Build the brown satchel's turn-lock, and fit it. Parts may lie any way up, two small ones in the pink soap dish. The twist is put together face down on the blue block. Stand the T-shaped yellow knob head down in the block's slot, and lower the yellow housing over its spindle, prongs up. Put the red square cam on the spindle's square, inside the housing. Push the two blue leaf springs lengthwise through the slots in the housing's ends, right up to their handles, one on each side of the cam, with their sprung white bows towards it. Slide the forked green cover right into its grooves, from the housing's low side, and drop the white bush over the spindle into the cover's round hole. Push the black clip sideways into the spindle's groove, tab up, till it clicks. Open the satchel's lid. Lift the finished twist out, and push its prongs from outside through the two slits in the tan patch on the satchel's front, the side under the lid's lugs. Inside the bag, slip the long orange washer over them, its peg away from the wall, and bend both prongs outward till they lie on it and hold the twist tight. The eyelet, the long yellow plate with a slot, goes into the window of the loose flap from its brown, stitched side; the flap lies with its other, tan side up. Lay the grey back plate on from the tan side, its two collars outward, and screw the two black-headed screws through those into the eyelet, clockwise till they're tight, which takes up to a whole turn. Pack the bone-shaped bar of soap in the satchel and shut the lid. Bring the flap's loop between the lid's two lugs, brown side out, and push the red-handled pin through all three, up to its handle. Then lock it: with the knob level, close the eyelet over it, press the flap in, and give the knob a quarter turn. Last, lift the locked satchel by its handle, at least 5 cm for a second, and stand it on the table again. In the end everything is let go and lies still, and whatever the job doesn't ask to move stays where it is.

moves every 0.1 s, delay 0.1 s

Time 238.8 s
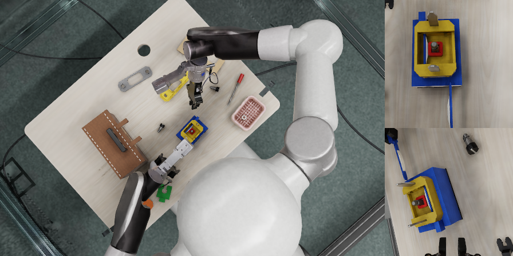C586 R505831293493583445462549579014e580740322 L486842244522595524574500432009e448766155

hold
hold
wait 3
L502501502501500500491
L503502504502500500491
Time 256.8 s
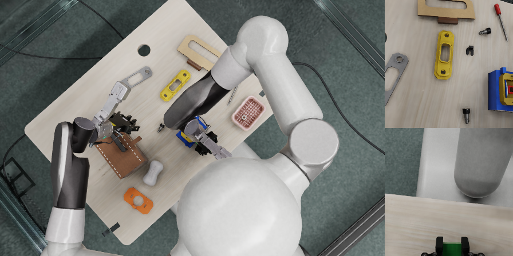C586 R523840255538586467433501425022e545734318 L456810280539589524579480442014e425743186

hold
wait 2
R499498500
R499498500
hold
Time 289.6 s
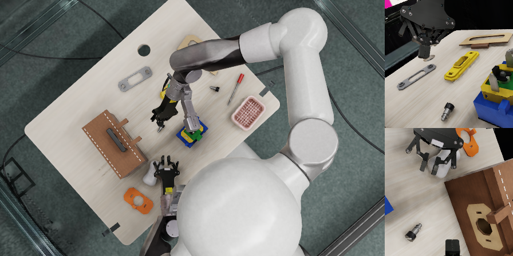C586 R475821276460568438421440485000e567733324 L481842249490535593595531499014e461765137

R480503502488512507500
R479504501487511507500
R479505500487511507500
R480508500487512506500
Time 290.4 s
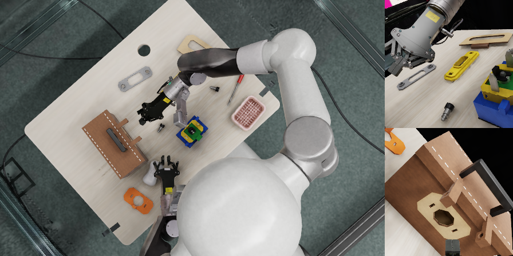C586 R459824277429533438438429534000e566751316 L481842249490535593595531499014e461765137

R479511498486511506500
R488508498492506503500
R489507498493506503500
R486504501492508504500
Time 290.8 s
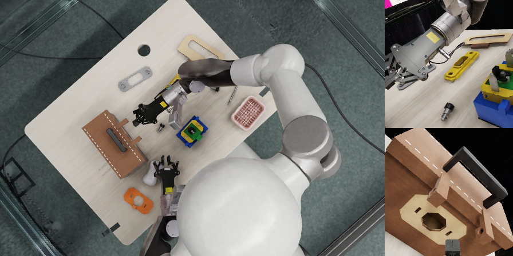C586 R453828277419518444448432552000e561761309 L481842249490535593595531499014e461765137

R486507497492507504500
R491504498495504502500
R493503499496503502500
R492502501496504502500
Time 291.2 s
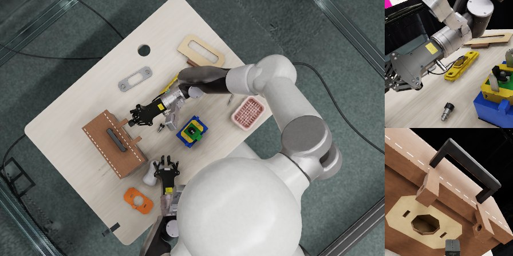C586 R449830276414509449456436563000e558766303 L481842249490535593595531499014e461765137

R491503499496504502500
R492502499495504503500
R492502500495504503500
R492503499496504502500
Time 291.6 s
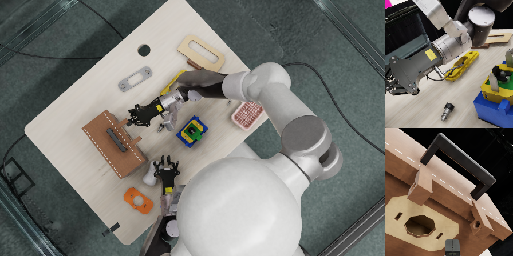C586 R446831277412504453461439569000e555769298 L481842249490535593595531499014e461765137

R494501499498502501500
R497500499
R498499501
R498499500
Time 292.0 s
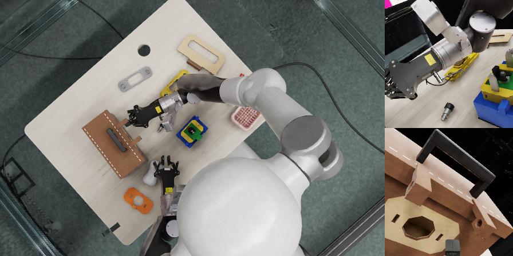C586 R445832276410501456464440571000e552771295 L481842249490535593595531499014e461765137

R498499500
R498499500
hold
R499498500
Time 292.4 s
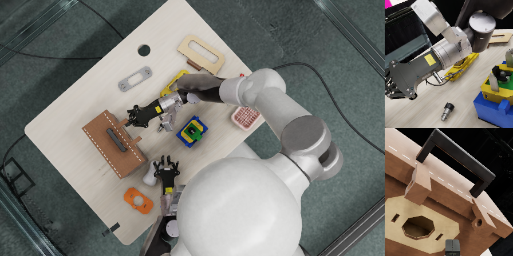C586 R445832276410501456464440571000e552771294 L481842249490535593595531499014e461765137

hold
hold
hold
hold
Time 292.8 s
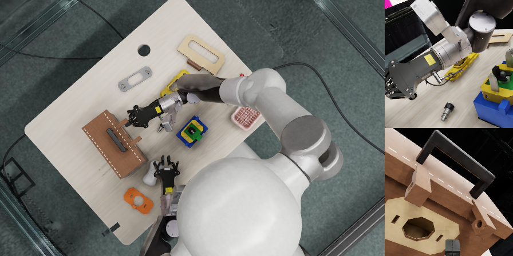C586 R445832276410501455464440571000e553770295 L481842249490535593595531499014e461765137

R501490502
R503480503
R503470505499501499500
R502467504499501498500
R500462500498500497500
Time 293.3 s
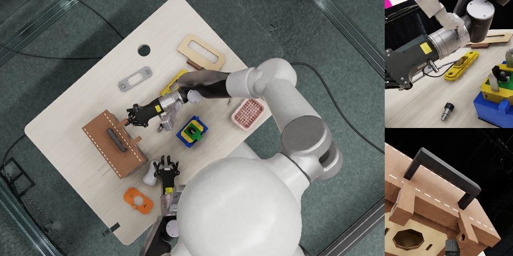C586 R445824277410503456463441572000e560766303 L481842249490535593595531499014e461765137

R497459498498501496500
R492457495498501496500
R488458493497501497500
R483460489497500497500e504491508
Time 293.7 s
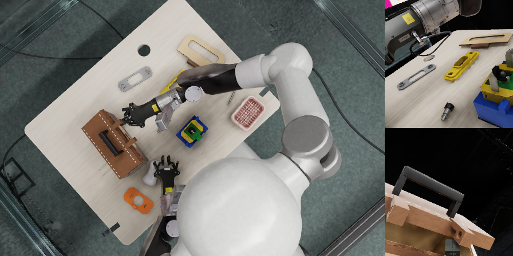C586 R443809275410508458461446575000e567759311 L481842249490535593595531499014e461765137

R481463487498500496500e500493505
R477466485498501496500
R475469483498501497500
R472473480497500497500
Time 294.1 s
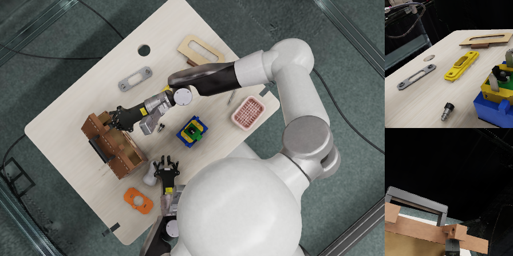C586 R436797271410513459458452577000e566756313 L481842249490535593595531499014e461765137

R471478478497500497500
R480485485
R480488483499500498500
R475491482498501496500
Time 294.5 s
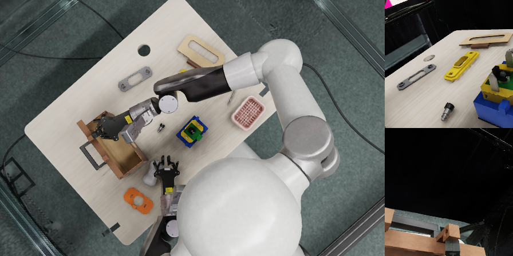C586 R426790264410516459457456579000e558755312 L481842249490535593595531499014e461765137

R479490483
R479494483498500498500
R475499481498501496500
R480496482e481506487
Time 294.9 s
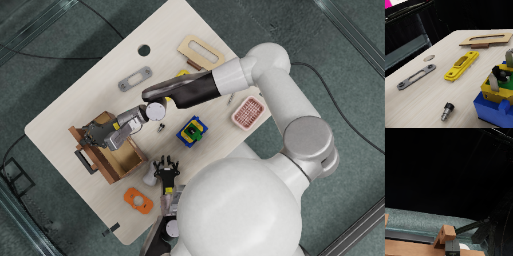C586 R418788258410519460456460580000e550756309 L481842249490535593595531499014e461765137

R481499484499500498500e482507485
R480505485498501496500
R483503483498500497500
R486504487498500498500
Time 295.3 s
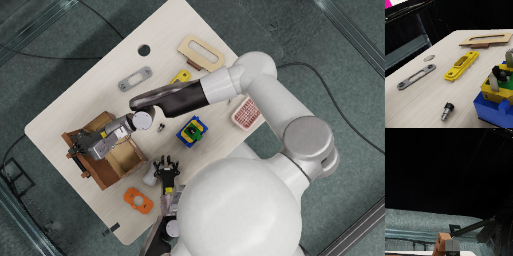C586 R410789251411522460455464581000e543757304 L481842249490535593595531499014e461765137

R488505491
R490505491499501498500
R493504493
R494504494
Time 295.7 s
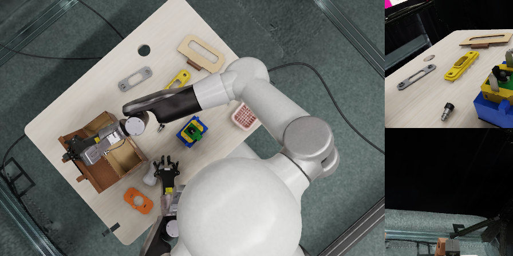C586 R406790248411524460454466582000e538758300 L481842249490535593595531499014e461765137

R494505496
R494505495499500499500
R495505495
R495505495
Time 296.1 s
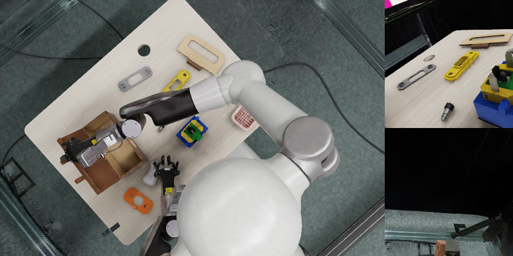C586 R403792246411524461454467583000e536758298 L481842249490535593595531499014e461765137

R497503496
R499502497
R500502498
R500502499
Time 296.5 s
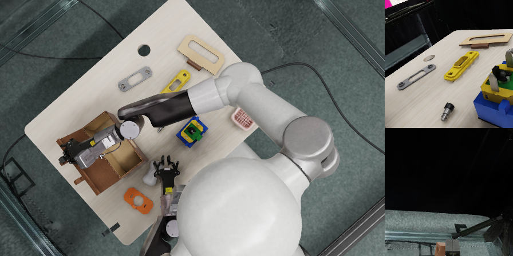C586 R402792245411524460454467583000e535758296 L481842249490535593595531499014e461765137

R500502499
hold
hold
R501501498
R501501498
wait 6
R510494506
R520489513
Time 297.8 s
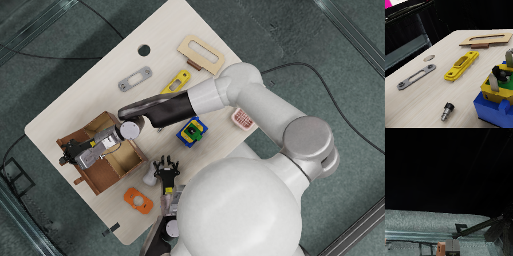C586 R403792245412524460454467582000e536758297 L481842249490535593595531499014e461765137

R527492520499501500540
R530497521498502500540
R527502517498501500540
R527507516497501500536
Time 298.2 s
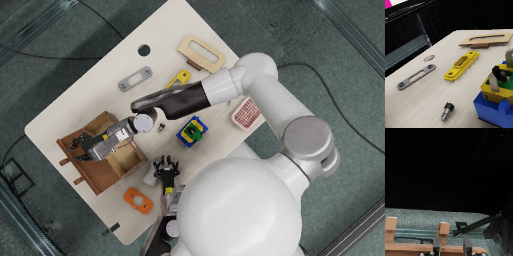C586 R414790251411524460454469583034e546758304 L481842249490535593595531499014e461765137

R529509517497502501523
R532513518496502501512
R532514518496502501500e535508504
R532514518496502501500e535507502
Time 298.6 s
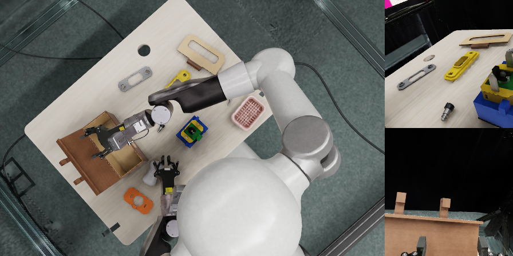C586 R425793257410520461456472585063e557760308 L481842249490535593595531499014e461765137

R532513517496502501500
R532513518497501501500
R532513518496501501500
R533514518496502500500
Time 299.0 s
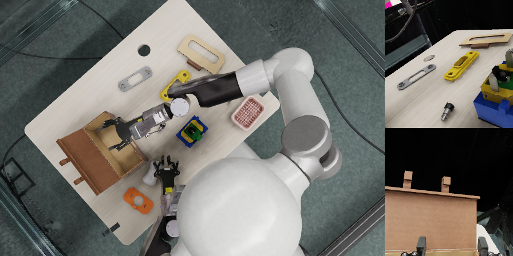C586 R437798263409516461458475587063e570761309 L481842249490535593595531499014e461765137

R533514518496502500500
R532513518496502501500
R532514517497501501500
R533514516497501500500 L499492513502499498540
